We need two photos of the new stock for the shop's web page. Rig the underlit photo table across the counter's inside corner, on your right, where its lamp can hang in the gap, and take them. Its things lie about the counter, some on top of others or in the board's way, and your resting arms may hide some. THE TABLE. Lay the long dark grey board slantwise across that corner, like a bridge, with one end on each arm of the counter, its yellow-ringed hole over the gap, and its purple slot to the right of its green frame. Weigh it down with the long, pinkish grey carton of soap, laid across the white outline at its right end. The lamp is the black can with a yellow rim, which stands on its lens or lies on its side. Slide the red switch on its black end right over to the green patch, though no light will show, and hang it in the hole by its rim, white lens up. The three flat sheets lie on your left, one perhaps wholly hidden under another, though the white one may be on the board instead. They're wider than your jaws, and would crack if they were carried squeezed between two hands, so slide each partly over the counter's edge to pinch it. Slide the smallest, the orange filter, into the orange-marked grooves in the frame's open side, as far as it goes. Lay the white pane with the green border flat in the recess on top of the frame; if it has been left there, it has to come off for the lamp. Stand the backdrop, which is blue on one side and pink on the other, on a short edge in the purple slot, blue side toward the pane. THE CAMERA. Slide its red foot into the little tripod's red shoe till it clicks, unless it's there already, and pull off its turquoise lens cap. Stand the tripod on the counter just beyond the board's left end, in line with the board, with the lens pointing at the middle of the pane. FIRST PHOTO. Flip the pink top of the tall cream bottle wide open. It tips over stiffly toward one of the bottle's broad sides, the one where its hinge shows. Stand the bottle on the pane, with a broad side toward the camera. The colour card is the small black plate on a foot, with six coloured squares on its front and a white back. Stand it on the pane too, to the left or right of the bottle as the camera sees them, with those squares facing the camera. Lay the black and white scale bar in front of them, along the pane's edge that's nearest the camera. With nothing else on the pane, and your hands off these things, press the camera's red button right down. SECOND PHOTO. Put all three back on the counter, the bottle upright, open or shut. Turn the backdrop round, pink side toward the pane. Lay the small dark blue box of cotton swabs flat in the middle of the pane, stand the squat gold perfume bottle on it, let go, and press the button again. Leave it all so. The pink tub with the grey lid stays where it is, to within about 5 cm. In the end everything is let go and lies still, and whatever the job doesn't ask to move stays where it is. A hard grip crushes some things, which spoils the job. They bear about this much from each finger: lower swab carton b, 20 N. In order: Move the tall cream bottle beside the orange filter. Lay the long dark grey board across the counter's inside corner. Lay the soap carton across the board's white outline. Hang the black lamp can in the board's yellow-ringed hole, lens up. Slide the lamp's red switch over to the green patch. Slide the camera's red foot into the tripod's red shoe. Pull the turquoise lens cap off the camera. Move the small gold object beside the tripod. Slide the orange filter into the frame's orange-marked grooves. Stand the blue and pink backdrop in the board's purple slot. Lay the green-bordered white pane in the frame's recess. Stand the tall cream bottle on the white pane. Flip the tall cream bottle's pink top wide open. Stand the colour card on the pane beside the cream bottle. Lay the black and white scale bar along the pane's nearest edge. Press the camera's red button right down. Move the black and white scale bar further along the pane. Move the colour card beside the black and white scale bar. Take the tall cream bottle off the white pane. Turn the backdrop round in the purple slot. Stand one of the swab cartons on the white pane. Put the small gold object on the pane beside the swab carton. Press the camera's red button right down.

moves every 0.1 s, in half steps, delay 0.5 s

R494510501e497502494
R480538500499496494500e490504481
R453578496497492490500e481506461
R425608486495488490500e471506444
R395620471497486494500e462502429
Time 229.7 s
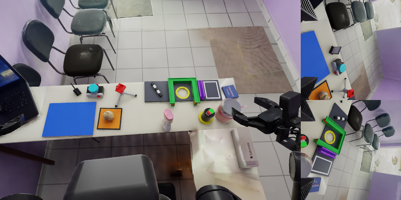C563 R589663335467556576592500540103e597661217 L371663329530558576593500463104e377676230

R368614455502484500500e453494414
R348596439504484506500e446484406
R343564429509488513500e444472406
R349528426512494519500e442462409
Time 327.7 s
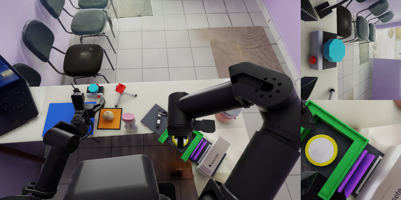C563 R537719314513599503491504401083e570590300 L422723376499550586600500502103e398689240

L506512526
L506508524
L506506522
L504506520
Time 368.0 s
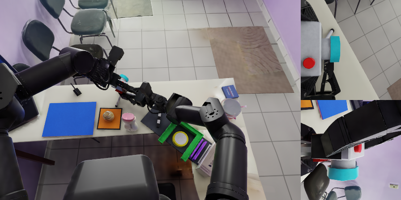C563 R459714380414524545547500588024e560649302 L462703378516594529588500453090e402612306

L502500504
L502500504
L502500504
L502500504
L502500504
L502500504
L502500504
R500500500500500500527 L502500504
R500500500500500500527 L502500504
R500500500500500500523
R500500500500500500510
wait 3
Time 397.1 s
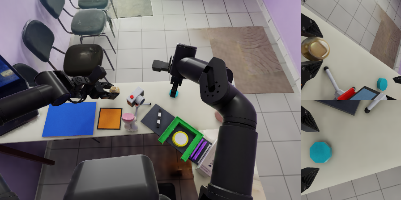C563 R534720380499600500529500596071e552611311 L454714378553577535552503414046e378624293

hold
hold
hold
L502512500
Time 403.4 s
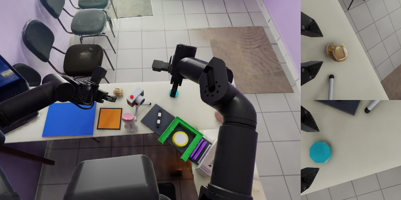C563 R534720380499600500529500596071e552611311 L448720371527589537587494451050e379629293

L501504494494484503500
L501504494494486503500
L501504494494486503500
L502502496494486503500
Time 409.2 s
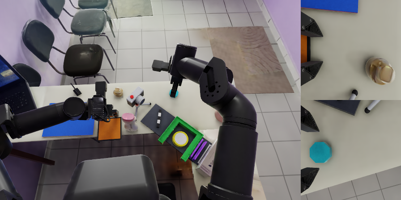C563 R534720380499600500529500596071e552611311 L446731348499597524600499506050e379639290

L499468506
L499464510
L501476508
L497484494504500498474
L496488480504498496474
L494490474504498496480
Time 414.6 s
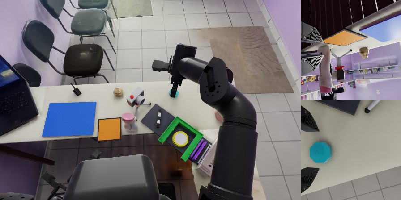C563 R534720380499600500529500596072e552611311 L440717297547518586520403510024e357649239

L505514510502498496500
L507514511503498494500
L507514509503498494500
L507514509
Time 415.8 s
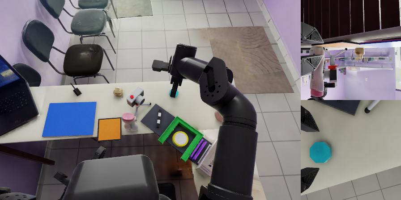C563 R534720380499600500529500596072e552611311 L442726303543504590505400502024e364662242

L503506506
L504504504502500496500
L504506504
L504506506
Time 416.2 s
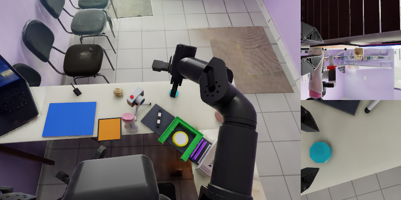C563 R534720380499600500529500596072e552611311 L443728304543503590503400501024e366664242

L504506506
L502506504502498498500
L503504506
L506504503
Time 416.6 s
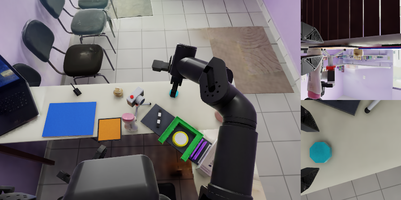C563 R534720380499600500529500596072e552611311 L443729305542502591502400501024e366665242

L504502502
hold
hold
hold
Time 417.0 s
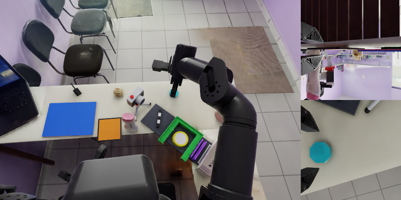C563 R534720380499600500529500596072e552611311 L443730306541501591501400500024e367666243

L507500511
L510500521
L512498527
L510498525502500498500
L508496519
L508496517
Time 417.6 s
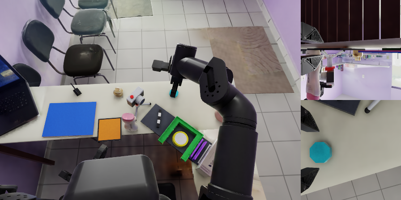C563 R534720380499600500529500596072e552611311 L444731307541501591501400500024e368667243

L508498517
L508498519
L506498518
L505496516
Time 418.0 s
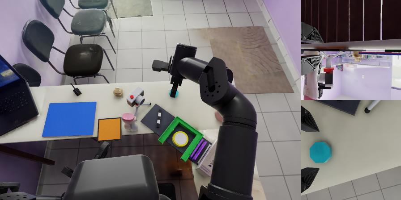C563 R534720380499600500529500596072e552611311 L446731310541500591500400501024e369668245

L505498512
L503498508500500500476
L500498504500500500476
L500496502502500500484
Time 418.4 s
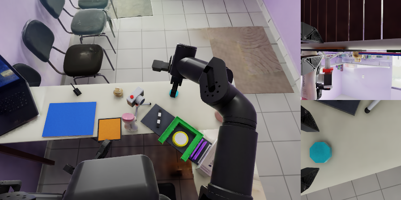C563 R534720380499600500529500596072e552611311 L447731313541500591500400500024e370669246

L498500502500500500495
L498500502500500500495
L500500500500500500495
L500488500
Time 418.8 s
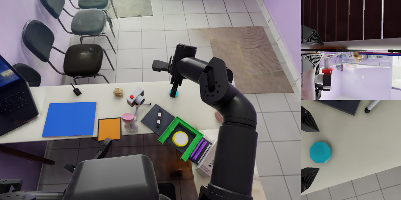C563 R534720380499600500529500596072e552611311 L448731315541500591500400500011e370669246

L498476500
L498468500
L498470502
L500482502
L498492502
L498496500
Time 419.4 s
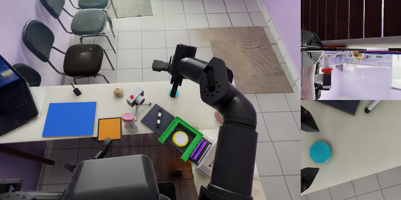C563 R534720380499600500529500596072e552611311 L448730315541501591500400501005e370668247

L500496500
L500496500
L500496500
hold
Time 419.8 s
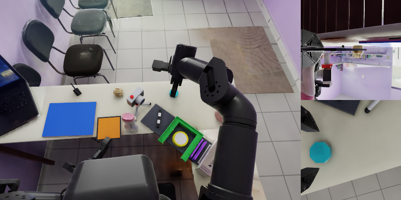C563 R534720380499600500529500596072e552611311 L448726315541501591499400501005e368666246

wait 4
L493490470500506500495e483482491
L480464403496518500495e451440472
L464444357488522501495e430402456
L462452381486514501495e444410461
L478478450492504501495e476456480
L493494493
hold
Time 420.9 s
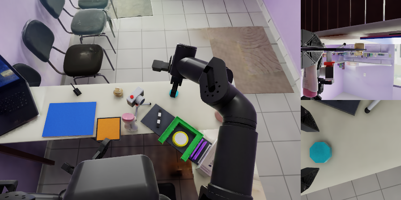C563 R534720380499600500529500596072e552611311 L448722310545499589499400500005e366663245

hold
hold
L530506497500508498495e506512505
L605520489499528492495e526544522
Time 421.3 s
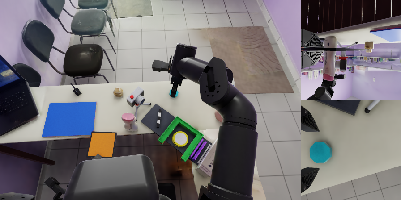C563 R534720380499600500529500596072e552611311 L442715292552505585500400506005e357650239

L692532470501552488495e552582540
L746530447505566490495e574600550
L749526427510568497495e589598551
L708518424512558503495e584580543
L630512449510536503495e559550527
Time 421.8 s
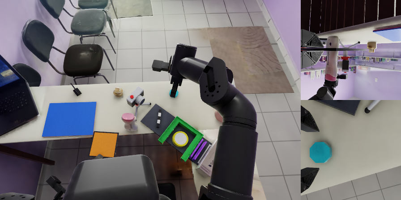C563 R534720380499600500529500596072e552611311 L448716291557505582499400506005e359653240

L553502483504514500495e527522512
L512502499
hold
hold
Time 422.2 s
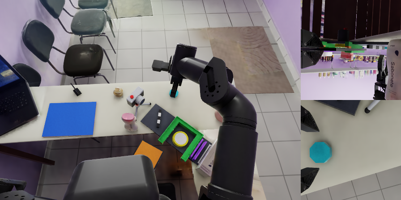C563 R534720380499600500529500596072e552611311 L494723278588501548499400504005e371669248

hold
hold
L506498501
L508498505
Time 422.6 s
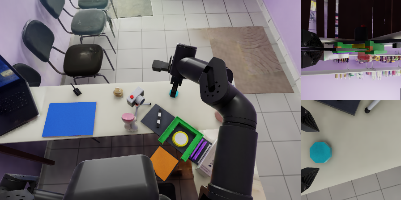C563 R534720380499600500529500596072e552611311 L505724274592500538500400501005e378675251

L511500509
L511500513
L513500515
L514500519
L518500521
L518500525
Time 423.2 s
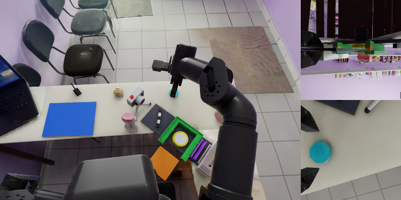C563 R534720380499600500529500596072e552611311 L506724275592500538500400501005e378675252

L518500521
L518500523
L520500522
L520500524
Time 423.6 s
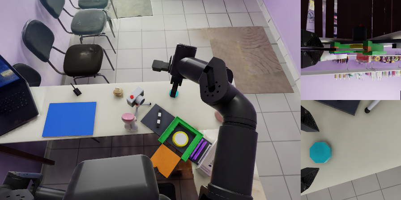C563 R534720380499600500529500596072e552611311 L509724278592500538500400501005e380676253

L516500521
L516498521
L518500523
L520498524
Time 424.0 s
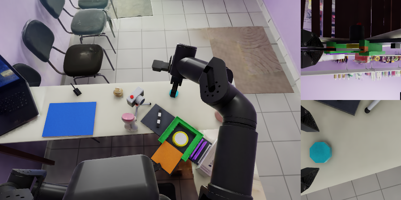C563 R534720380499600500529500596072e552611311 L512724282592500538500400501005e383677256

L518498521
L518500521
L518500523
L520498524
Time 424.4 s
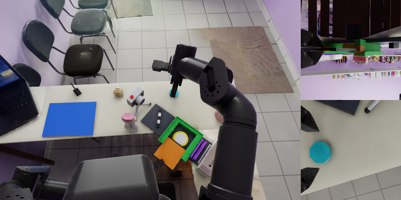C563 R534720380499600500529500596072e552611311 L516724286592500538500400501005e385678258

L518498521
L516500519
L516500519
L516500519
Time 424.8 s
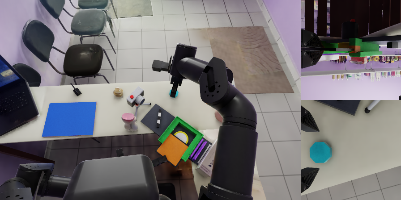C563 R534720380499600500529500596072e552611311 L519724290592500538500400501005e388679260

L513498517
L511500515
L509500511
L509500509
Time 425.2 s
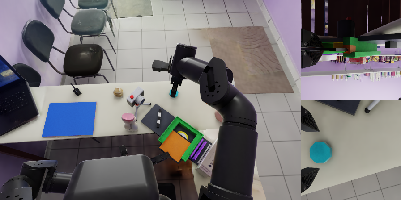C563 R534720380499600500529500596072e552611311 L522724295592500538500400501005e391680263

L509500509
L509498511
L507498509
L507500509
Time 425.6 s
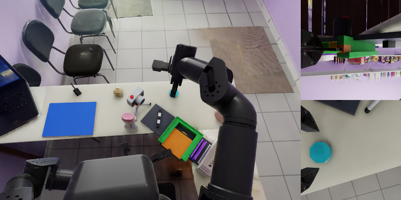C563 R534720380499600500529500596072e552611311 L525724298592500538500400501005e393680264

L507500507
L507500507
L505500508
L505500508
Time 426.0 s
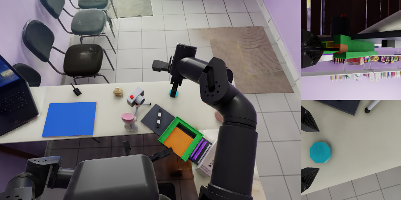C563 R534720380499600500529500596072e552611311 L526724299592500538500400501005e395680265

L505500508
L506500505
L506500505
L506500505
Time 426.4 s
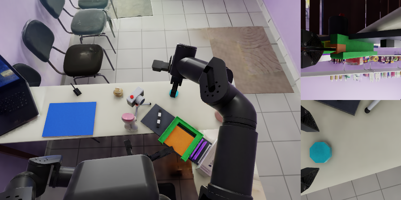C563 R534720380499600500529500596072e552611311 L528724301592500538500400501005e396680266

L505500508
L505500508
L505500508
L504500504
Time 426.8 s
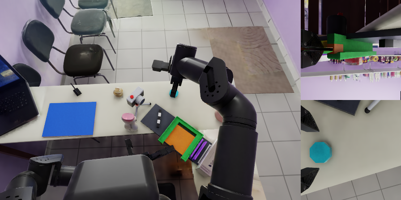C563 R534720380499600500529500596072e552611311 L528724302592500538500400501005e397680267

hold
hold
hold
L500498502500500500514
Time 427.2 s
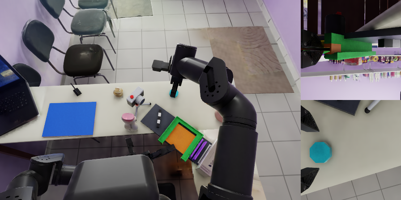C563 R534720380499600500529500596072e552611311 L529724303592500538500400501005e398681267

L500498502500500500509
L500500502500500500507
hold
hold
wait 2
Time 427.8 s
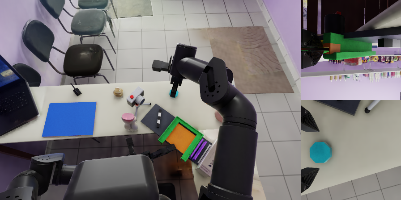C563 R534720380499600500529500596072e552611311 L530724304592500538500400501009e398681267

L496500494
L491500489
L489502487
L487504487
L489502487
L489502489
L491502489
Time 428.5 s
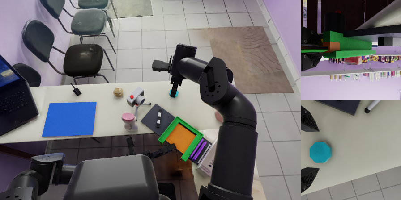C563 R534720380499600500529500596072e552611311 L530723303592500538499400500013e398680267

L491502491
L493502491
L493502493
L493502493
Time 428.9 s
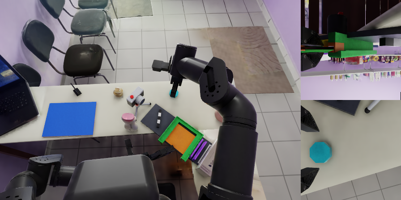C563 R534720380499600500529500596072e552611311 L528723301593500538500400500013e396680266

L491502493
L491502493
L491502493
L493502493
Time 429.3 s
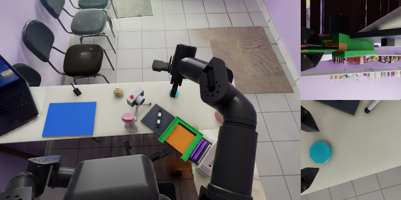C563 R534720380499600500529500596072e552611311 L527724300593500538500400501013e395680265

L493502493
L493500491
L491500491
L494502495
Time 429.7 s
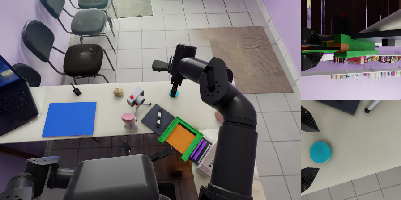C563 R534720380499600500529500596072e552611311 L526724299593500538500400501013e394680265

L496502496
hold
hold
hold
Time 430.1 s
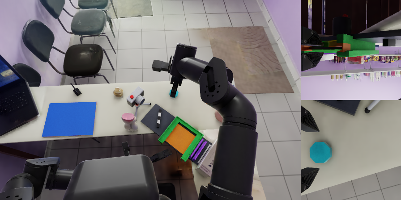C563 R534720380499600500529500596072e552611311 L525723297593500538500400500013e393680264

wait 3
L484510499494502503500e486490503
L445530493479508512500e449462510
L396538485461514519500e407426514
L362520482451512518500e384398506
L360486480451506514500e387388492
L388460481458502508500e408398480
L431456492474500500500e444430481
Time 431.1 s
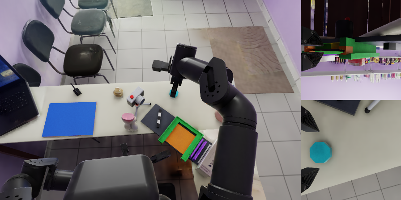C563 R534720380499600500529500596072e552611311 L522726295593503536501400506013e389677264

L470478503492500499500e477470490
L492494505
hold
hold
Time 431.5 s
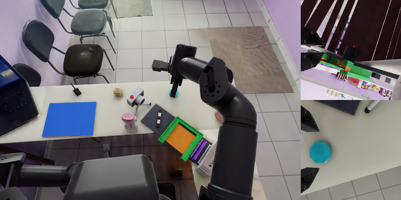C563 R534720380499600500529500596072e552611311 L498728288594524523513409541013e370661264

hold
hold
L498500504502502502500e500496504
L499498510506510503500e501490514
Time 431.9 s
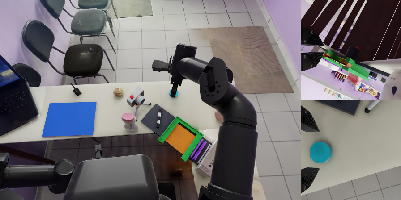C563 R534720380499600500529500596072e552611311 L492724287594525521513413548013e364653262

L497496516513520507500e504482528
L493496531519528512500e508472542
L483494542523536516500e510462551
L467496555528540522500e511450559
L448498569531542530500e513438561
L427494582531542535500e513426559
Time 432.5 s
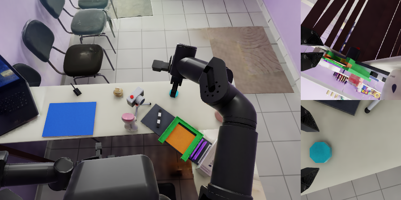C563 R534720380499600500529500596072e552611311 L491724288595527517517412544013e364652264

L408486596534540541500e515418553
L391478606534536545500e514412545
L381464608532530545500e515410535
L377452607528524546500e514412527
